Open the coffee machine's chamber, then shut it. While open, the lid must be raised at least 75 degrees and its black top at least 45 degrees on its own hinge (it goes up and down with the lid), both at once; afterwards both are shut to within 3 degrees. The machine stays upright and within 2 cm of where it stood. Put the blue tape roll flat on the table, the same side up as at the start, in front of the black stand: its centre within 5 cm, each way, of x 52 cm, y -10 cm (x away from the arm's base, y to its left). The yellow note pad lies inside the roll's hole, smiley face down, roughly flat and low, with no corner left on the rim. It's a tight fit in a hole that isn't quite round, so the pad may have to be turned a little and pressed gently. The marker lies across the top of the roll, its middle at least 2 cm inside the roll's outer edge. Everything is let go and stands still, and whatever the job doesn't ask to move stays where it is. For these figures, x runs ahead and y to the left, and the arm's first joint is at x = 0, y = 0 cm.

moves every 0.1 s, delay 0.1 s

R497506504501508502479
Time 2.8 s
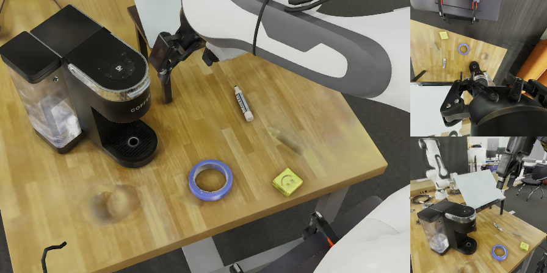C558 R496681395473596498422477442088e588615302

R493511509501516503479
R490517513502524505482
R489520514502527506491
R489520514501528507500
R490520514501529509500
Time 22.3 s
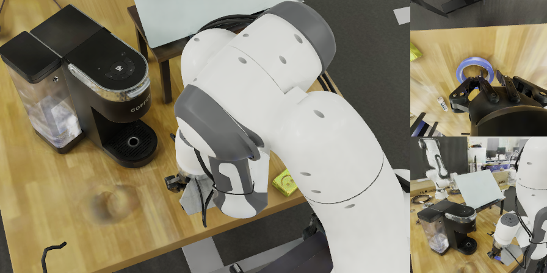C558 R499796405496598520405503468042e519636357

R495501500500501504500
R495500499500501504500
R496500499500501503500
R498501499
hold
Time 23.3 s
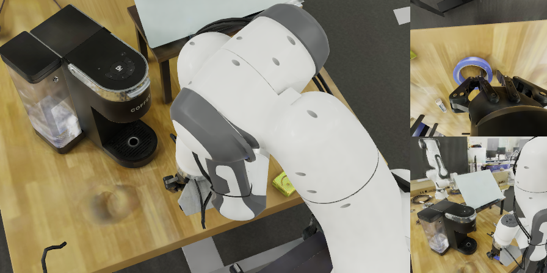C558 R497797405494598520405500469042e518638357

R501498499
R501498499
R501498499
R501498499
R501498499
R501498499
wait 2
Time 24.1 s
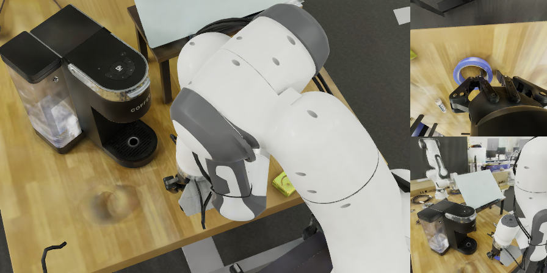C558 R498797405494598520405500469042e518637357

hold
hold
R499499501
R500499502
hold
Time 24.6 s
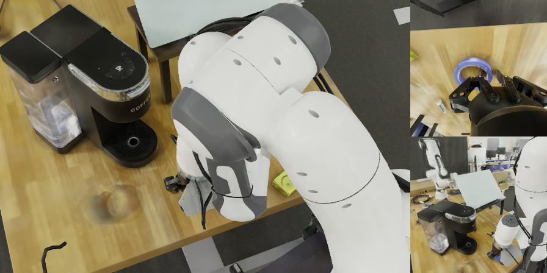C558 R498797404494598520405500469042e518637357

hold
R501500501500500500460
R501500501500500500460
R500500501500500500462
R500500500500500500471
R500500500500500500480
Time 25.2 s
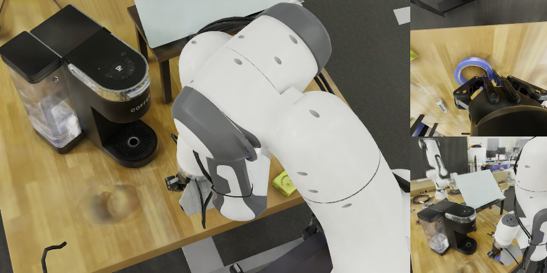C558 R498797405494598520405500469019e519637357

R500500500500500500483
R500500500500500500483
R500500500500500500483
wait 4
R501485500500498500490
R503470500500497500490
R507469514500494500490
R511473528499492499490
R513481535499492499490
